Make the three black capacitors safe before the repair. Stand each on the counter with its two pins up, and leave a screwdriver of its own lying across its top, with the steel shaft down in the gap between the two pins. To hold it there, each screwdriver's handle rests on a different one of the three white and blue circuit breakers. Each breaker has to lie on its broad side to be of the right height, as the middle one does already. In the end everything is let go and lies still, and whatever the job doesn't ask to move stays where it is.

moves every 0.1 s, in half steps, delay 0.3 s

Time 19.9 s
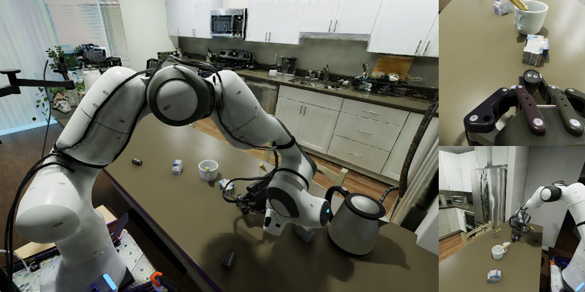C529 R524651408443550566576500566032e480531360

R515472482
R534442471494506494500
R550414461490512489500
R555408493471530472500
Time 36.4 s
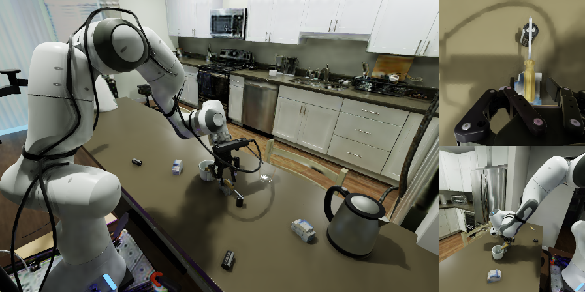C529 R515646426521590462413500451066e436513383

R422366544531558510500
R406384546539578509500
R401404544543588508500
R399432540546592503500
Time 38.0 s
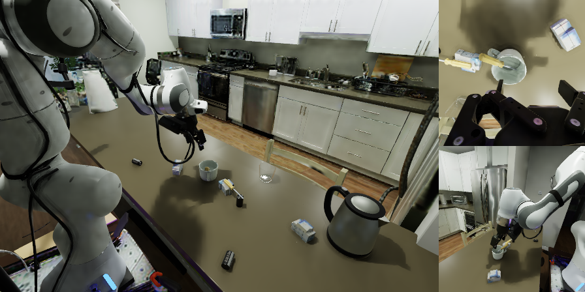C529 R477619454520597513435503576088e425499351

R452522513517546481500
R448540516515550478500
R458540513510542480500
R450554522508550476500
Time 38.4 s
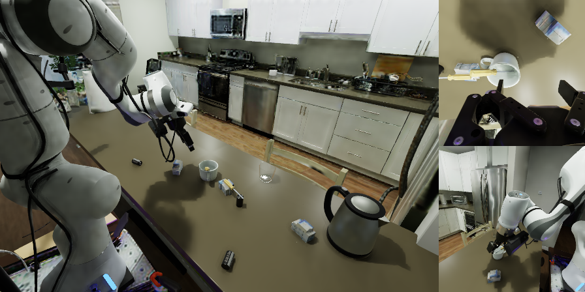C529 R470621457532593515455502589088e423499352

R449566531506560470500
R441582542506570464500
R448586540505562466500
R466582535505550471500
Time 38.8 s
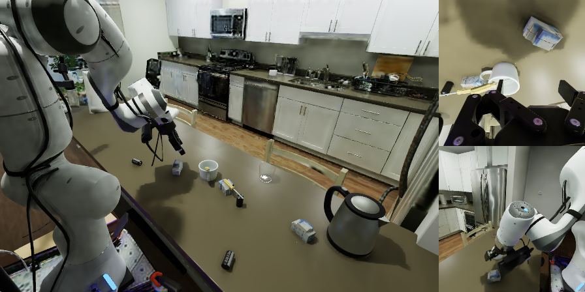C529 R462627458547588508481501598088e422501361

R490558527503532480500
R506532517504518486500
R512508511504508488500
R508494506505502490500
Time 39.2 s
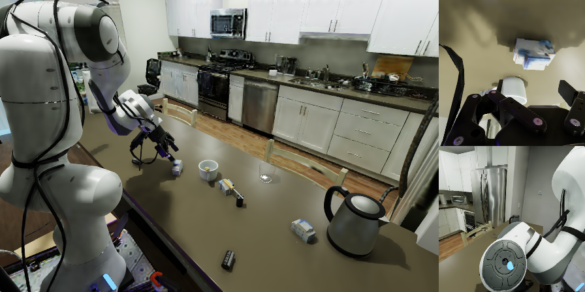C529 R454639462558582494509502600088e421506375

R507490502504500492500
R504492501504500492500
R501494497502500495500
R501494497
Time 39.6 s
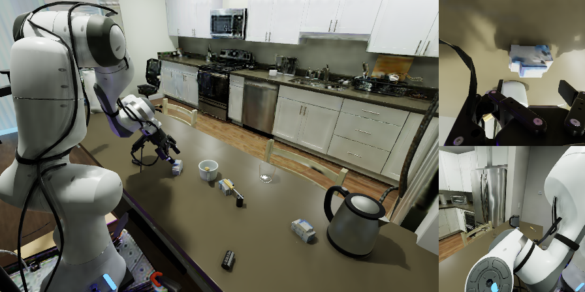C529 R455641464559580492512501599088e421509380

R501496496
R501498496
R501498496
R501498496
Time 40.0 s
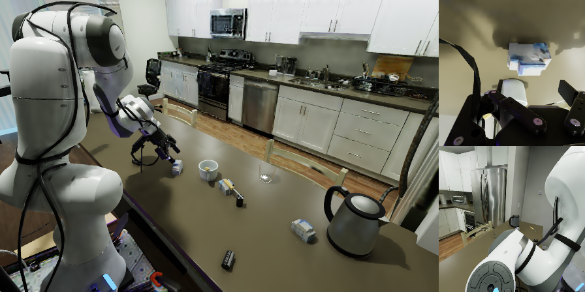C529 R455641464561579493512500599088e421509380

R501498496
R499498496
R499498496
R499498496
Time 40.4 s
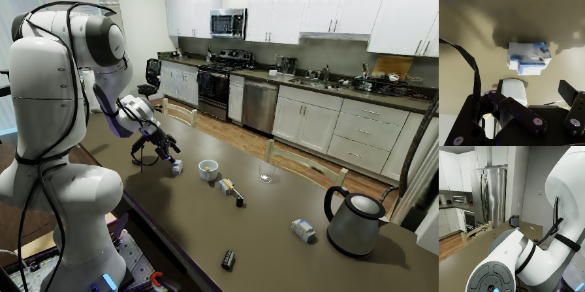C529 R456640464561579493512500599088e421509380

R499498496
hold
hold
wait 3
R499512503
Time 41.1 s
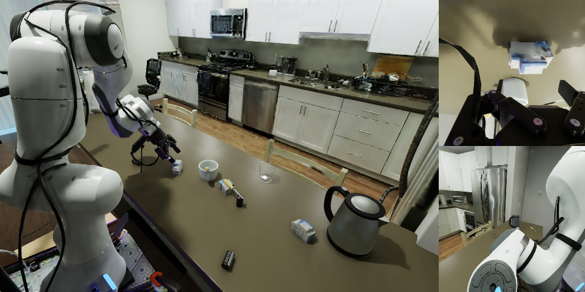C529 R456640463561579493512500599088e421508380

R501522502500498500500
R501544504500496500500
R502566506
R501582508
R501588510
R500578513
R502564516
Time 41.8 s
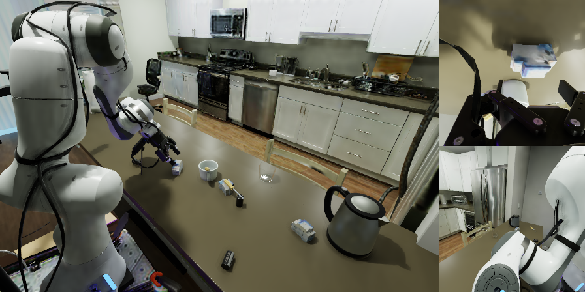C529 R456644462562578494510500599088e421509382

R500548517
R498546513
R498546513
R498546513
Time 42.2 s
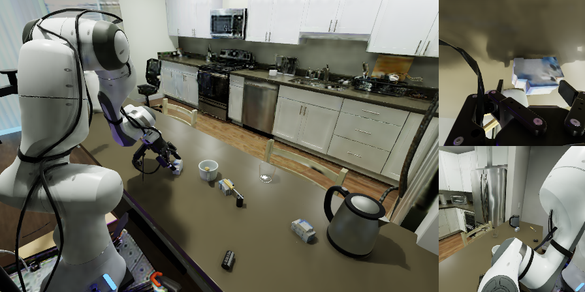C529 R456650462562578494510499599088e421511385

R498546513
R498546513
R498546513
R498546513
R498546513
R498546513
R498546513
R498546513
R498546513
R500500500500500500500
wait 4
R501496504
R500490506501502502500
R500490511
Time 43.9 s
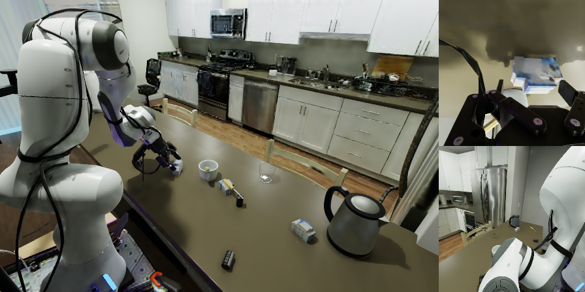C529 R456650462563578494510499599088e421511385

R500492513499504504500
R500498513498504505500
R500502513498504505500
R500506513
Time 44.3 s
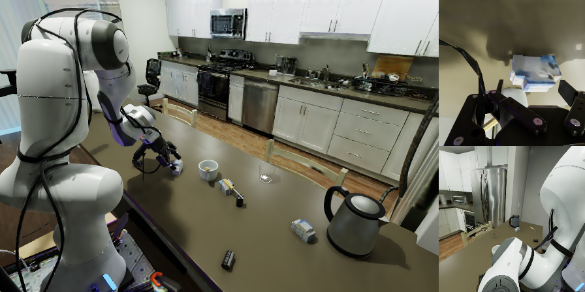C529 R456649462563578495510498599088e421511385

R500510511
R500516511
R500520511
R499526509
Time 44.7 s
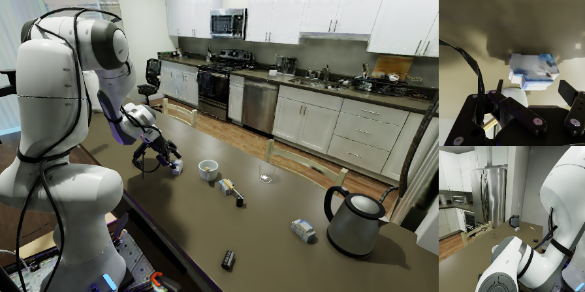C529 R456648463562578494512498599088e421511385

R499530509
R499536509
R500538511
R500538513
R498538513
R499534515
R500530517
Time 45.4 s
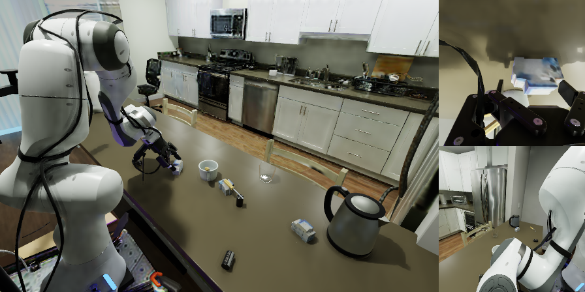C529 R456650462562578493512500599088e421512386

R500526519
R500522519
R501520521
R501518521
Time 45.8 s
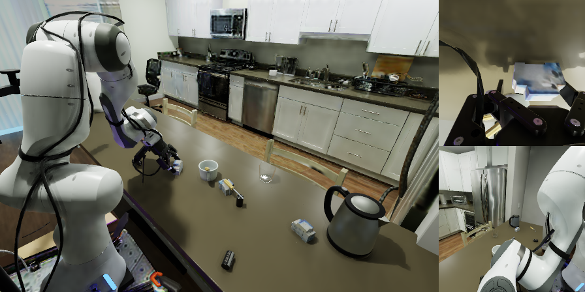C529 R456653461561579492512501599088e421513387

R501518521
R500518517
R500514513
R500508506
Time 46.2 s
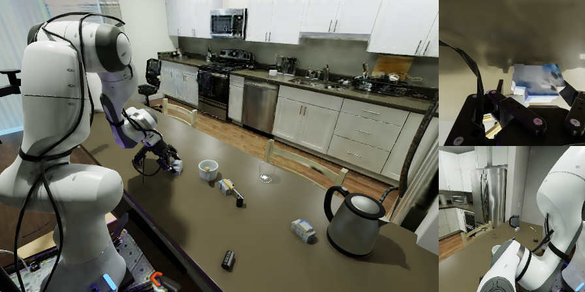C529 R456654462561579493512500599088e421514388

hold
hold
R499494498
R499494498
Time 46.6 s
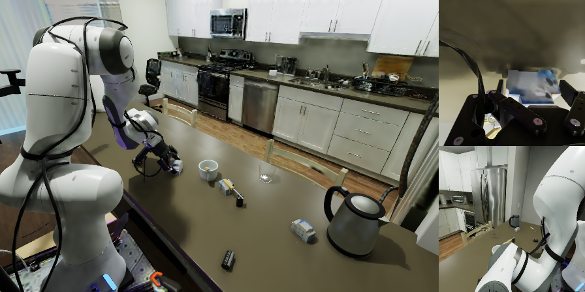C529 R456656464561579493512500599088e421515390

R499496496
R499496496
R501496496
R501496496
R501496496
R501496496
R499492496500498500460
R498490494500498500460
R497492492500500500460
R497494492500500500460
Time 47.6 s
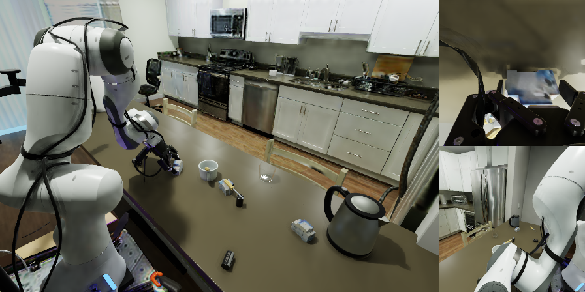C529 R456656464561579493512500599087e421515390

R499494492500500500460
R500494494500500500460
R500476494500500500460
R501458496
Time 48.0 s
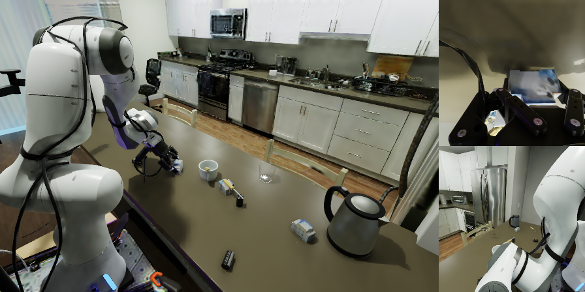C529 R456655464561579493512499599073e421515390

R499432503502510512490
R496412506503520527490
R496426514507536549490
R500446523513548566490
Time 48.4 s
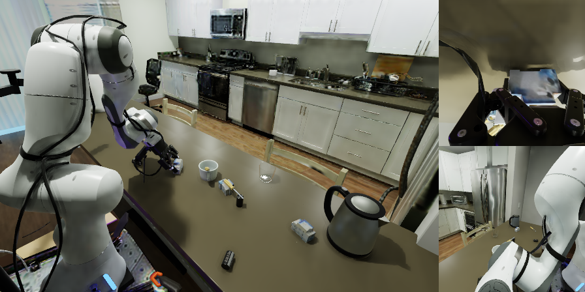C529 R456653464560580494513498599073e422513387

R500472536522554575490
R499494545532558578490
R495506551539558575490
R491508552545560573490
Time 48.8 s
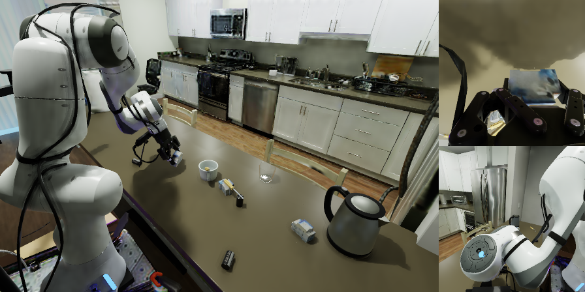C529 R455643466534593488536498593073e424509381

R488508551549558567490
R487510547554558564490
R487510543553552553490
R489508540552550545490
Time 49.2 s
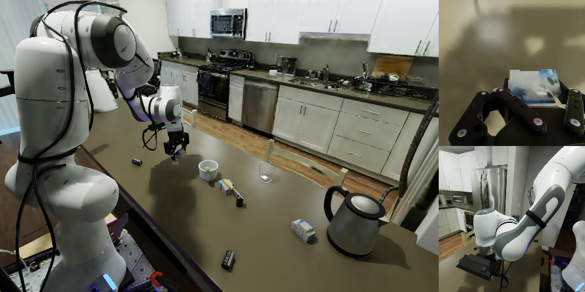C529 R455643472500600503562498579073e430509378

R492508537549544538490
R492508537547540530490
R494506536543536527490
R495506540542534523490e566526506
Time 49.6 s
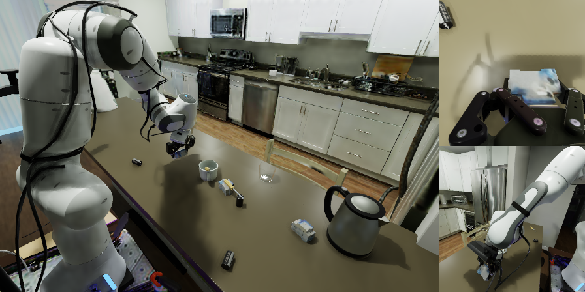C529 R454643477478592533582499557073e434509376

R496506544543532521490e569528510
R499506551545532518490
R504516554542528517490
R502524554541526515490
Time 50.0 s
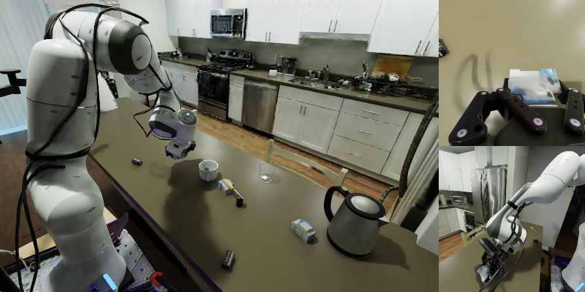C529 R453645478477578558592499538073e440510376

R503530552532518512490
R508534548524512508490
R512528545517508505490
R510520545514506504490
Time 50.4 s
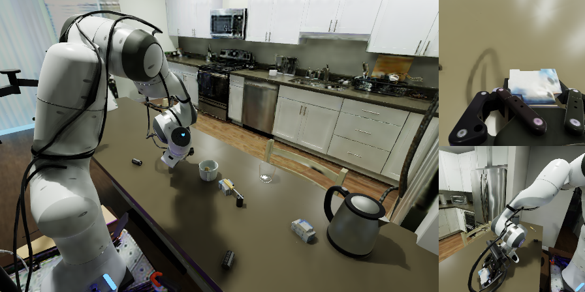C529 R452649480481567572597500526073e445513378

R507514544512504504490
R504508541510504505490
R504502541510504505490
R503498539510504503490
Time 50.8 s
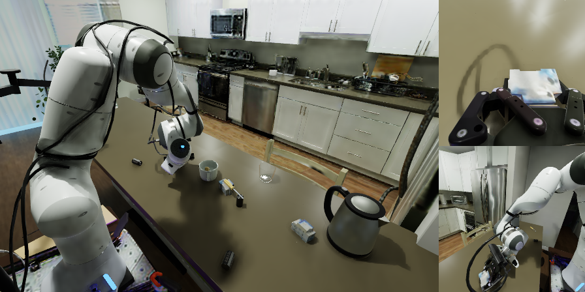C529 R453654480482565574597500524073e449516380

R503496537510504503490
R503496537510504503490
R502496535510504503490
R502496535510504503490
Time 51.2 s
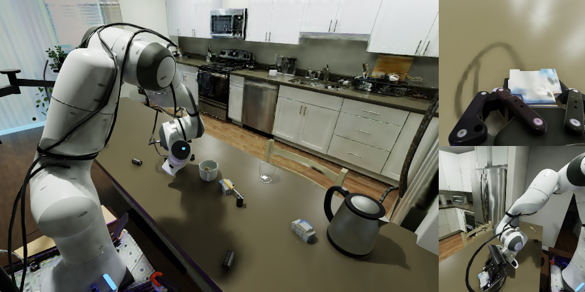C529 R453655481482565574597500524073e451517381

R502498531508502504490
R502498523505502502490
R502500512
R501498504
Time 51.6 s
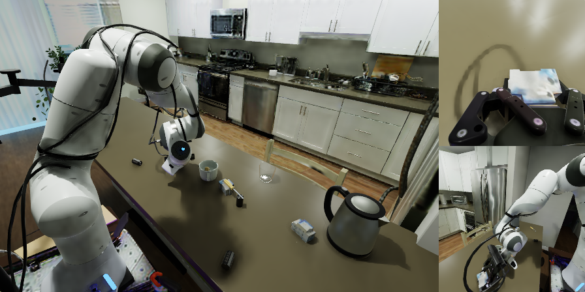C529 R453655483482563576597500523073e451518382

hold
R499496496
R499496496
R499496496
